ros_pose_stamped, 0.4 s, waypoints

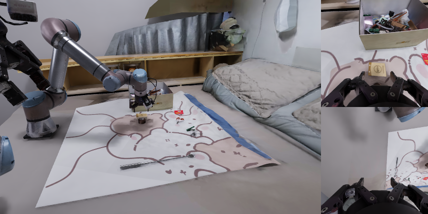R 379 -371 421, 48 0 -88, 1 100 0, 88. L 591 392 65, 0 46 -89, 100 -1 0, 84. Camera 570 -731 522, 12 93 -36, 99 -13 0
right_pose: {position: {x: 0.3786, y: -0.3708, z: 0.4206}, orientation: {x: 0.003, y: 0.969, z: 0.002, w: 0.249}}
right_gripper: {position: 0.0875}
left_pose: {position: {x: 0.5910, y: 0.3921, z: 0.0654}, orientation: {x: -0.688, y: -0.685, z: -0.169, w: 0.169}}
left_gripper: {position: 0.0842}

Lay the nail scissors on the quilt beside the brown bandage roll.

right_gripper: {position: 0.0876}
left_pose: {position: {x: 0.7350, y: 0.3585, z: 0.0635}, orientation: {x: -0.789, y: -0.603, z: -0.061, w: 0.102}}
left_gripper: {position: 0.0846}
